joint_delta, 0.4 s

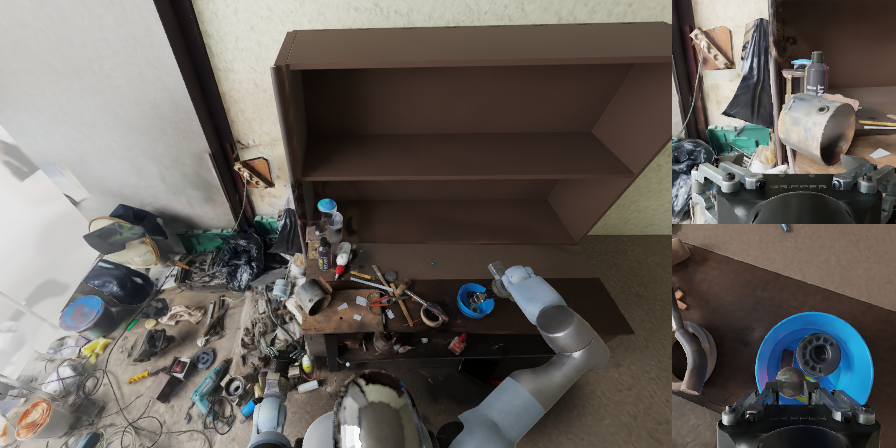R joints 67 39 -146 67 101 -30 -33, 532 -549 107, 24 9 -97, 30 -96 -1, 26. L joints 96 -78 -35 -127 -11 13 4, 426 220 118, 96 -14 -25, -14 -99 -1, 103. Camera -43 63 1283, 66 -3 -75, -5 -100 0

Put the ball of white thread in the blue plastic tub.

R490500480460503503470474
